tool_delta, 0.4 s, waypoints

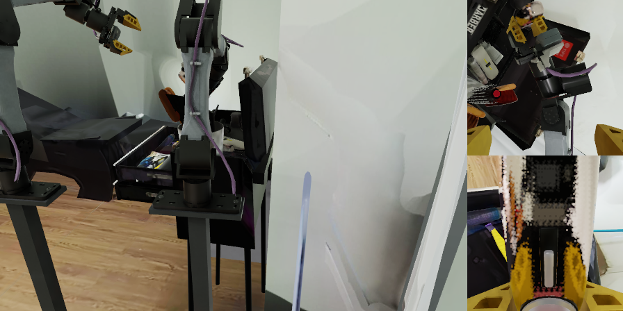R -118 258 1142, -40 61 68, 53 -44 72, 32. L -312 72 1053, 85 48 23, 35 -83 44, 65. Camera 409, 0 41 91, 100 0 0

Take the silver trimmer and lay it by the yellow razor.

R634489430486568451468 L500499500500500500501
